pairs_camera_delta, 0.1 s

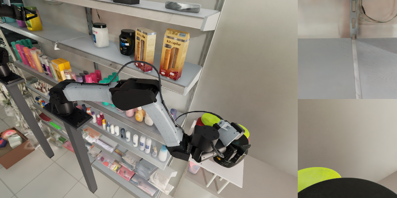R 330 143 551, 92 -20 34, 39 58 -71, 84. L -682 -488 839, 48 -34 81, 86 36 -36, 98. Camera 600, 8 -79 -60

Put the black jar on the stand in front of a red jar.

R: position x=+7 y=+14 z=+12 rotation rx=+0.1 ry=-0.6 rz=+0.0 grip=-16 | L: position x=+0 y=+0 z=+0 grip=+1
